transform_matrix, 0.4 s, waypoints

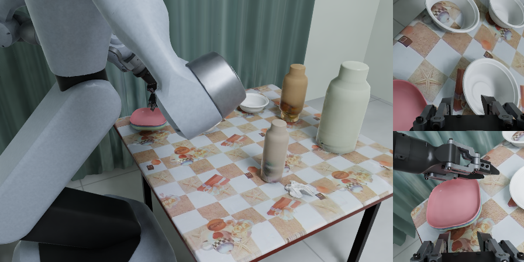R 225 71 125, 9 73 -68, 80 -46 -38, 39. L 323 156 107, 62 -7 -78, 45 -78 43, 40. Camera -108 -840 620, 40 76 -51, 89 -46 0
right matrix: 0.590 0.802 0.089 0.225 0.513 -0.458 0.725 0.071 0.623 -0.383 -0.682 0.125; gripper: 0.039
left matrix: 0.641 0.452 0.620 0.323 0.621 -0.780 -0.073 0.156 0.451 0.432 -0.781 0.107; gripper: 0.040

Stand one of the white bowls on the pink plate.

right matrix: 0.588 0.804 0.088 0.225 0.515 -0.456 0.726 0.071 0.623 -0.382 -0.682 0.126; gripper: 0.040
left matrix: 0.641 0.452 0.620 0.353 0.621 -0.780 -0.073 0.155 0.450 0.432 -0.781 0.065; gripper: 0.041
